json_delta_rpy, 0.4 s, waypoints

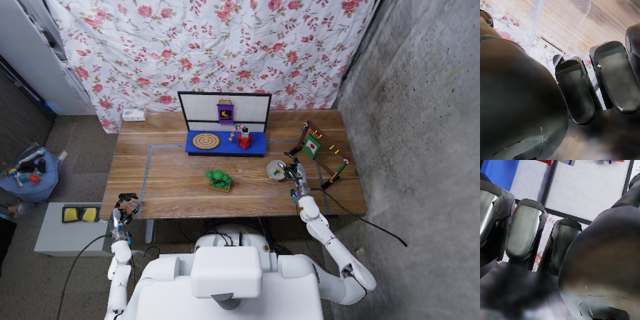R 534 -256 252, 55 80 25, -81 43 39, 81, tips -8 -126 242, -9 -223 241, 9 -149 145, 31 -152 139, 49 -153 126. L 377 523 61, 77 -49 -40, 49 86 -11, 75, tips -42 130 229, -42 219 226, -17 159 128, 3 162 122, 21 171 111. Camera -80 -21 1379, 48 -2 -88, -2 -100 1

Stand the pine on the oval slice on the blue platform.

{"right": {"position": {"x": -0.1, "y": -0.1, "z": 0.2}, "rotation": {"roll": 0.1, "pitch": 0.0, "yaw": -0.1}, "grip": 0.87, "thumb": {"thumb_x": 0.1, "thumb_y": -0.2, "thumb_z": 0.0}, "index": {"index_x": 0.2, "index_y": 0.5, "index_z": 0.1}, "middle": {"middle_x": 0.0, "middle_y": 0.0, "middle_z": 0.1}}, "left": {"position": {"x": -35.7, "y": 23.9, "z": 20.3}, "rotation": {"roll": 0.1, "pitch": -0.3, "yaw": 0.1}, "grip": 0.82, "thumb": {"thumb_x": 0.3, "thumb_y": 0.8, "thumb_z": 0.0}, "index": {"index_x": 0.4, "index_y": -0.9, "index_z": 0.1}, "middle": {"middle_x": 0.0, "middle_y": 0.0, "middle_z": 0.1}}}
